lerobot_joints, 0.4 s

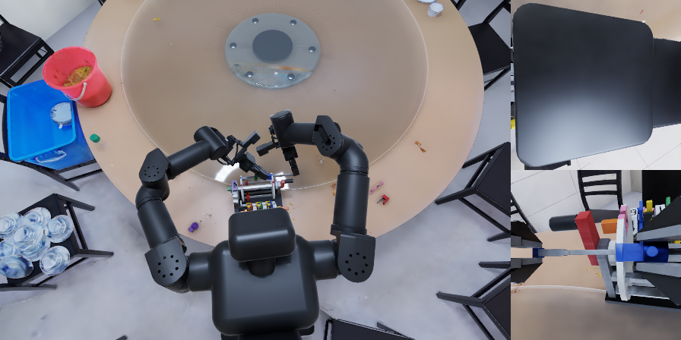R joints -106 -13 140 -81 -48 37 88, 364 -184 180, -68 -26 -69, 71 0 -70, 12. L joints -80 27 -101 -80 82 41 -52, 361 -49 177, -50 -71 -50, -71 1 70, 18. Camera 10 4 1258, 33 -1 -94, -9 -100 -2
{"right_j1.pos": -106.2, "right_j2.pos": -13.3, "right_j3.pos": 139.7, "right_j4.pos": -81.0, "right_j5.pos": -48.4, "right_j6.pos": 37.0, "right_j7.pos": 88.4, "right_grip.pos": 11, "left_j1.pos": -80.3, "left_j2.pos": 26.7, "left_j3.pos": -100.7, "left_j4.pos": -80.1, "left_j5.pos": 81.8, "left_j6.pos": 41.4, "left_j7.pos": -52.2, "left_grip.pos": 17}

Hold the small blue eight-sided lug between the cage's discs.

{"right_j1.pos": -105.5, "right_j2.pos": -14.0, "right_j3.pos": 138.3, "right_j4.pos": -81.1, "right_j5.pos": -46.9, "right_j6.pos": 37.8, "right_j7.pos": 89.1, "right_grip.pos": 0, "left_j1.pos": -80.3, "left_j2.pos": 26.7, "left_j3.pos": -100.7, "left_j4.pos": -80.1, "left_j5.pos": 81.8, "left_j6.pos": 41.4, "left_j7.pos": -52.2, "left_grip.pos": 0}
